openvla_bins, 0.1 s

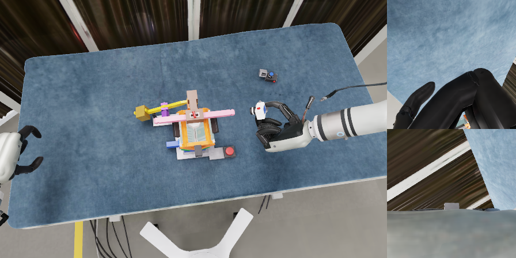R 169 -54 621, -37 -80 48, -42 60 68, 16, tips -16 98 105, -35 115 133, -30 86 77, -42 86 60, -61 81 54. L -377 46 604, 41 -6 91, -4 -100 -5, 45, tips 12 89 118, 34 127 143, 31 83 84, 45 84 67, 61 81 58. Camera 760, 0 -36 -93

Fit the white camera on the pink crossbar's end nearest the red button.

127 129 128 136 130 116 0 128 128 128 128 128 128 128 128 128 128 128 128 128 128 128 128 128 128 128 128 128 127 128 128 128 128 128 128 128 128 128 128 128 128 128 128 128
